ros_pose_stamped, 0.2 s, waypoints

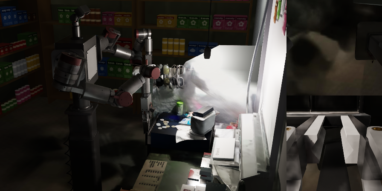R 361 -71 6, 5 0 -100, -18 -98 -1, 17. L 325 457 127, 2 -3 -100, -1 -100 2, 82. Camera 511 -1776 832, -10 93 -34, 99 10 0
right_pose: {position: {x: 0.3606, y: -0.0709, z: 0.0065}, orientation: {x: -0.996, y: 0.091, z: -0.026, w: 0.001}}
right_gripper: {position: 0.0167}
left_pose: {position: {x: 0.3250, y: 0.4566, z: 0.1271}, orientation: {x: 1.000, y: -0.006, z: 0.011, w: 0.013}}
left_gripper: {position: 0.0820}

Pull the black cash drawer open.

right_pose: {position: {x: 0.3456, y: -0.0688, z: 0.0055}, orientation: {x: -0.996, y: 0.089, z: -0.022, w: -0.003}}
right_gripper: {position: 0.0150}
left_pose: {position: {x: 0.3251, y: 0.4565, z: 0.1272}, orientation: {x: 1.000, y: -0.006, z: 0.011, w: 0.013}}
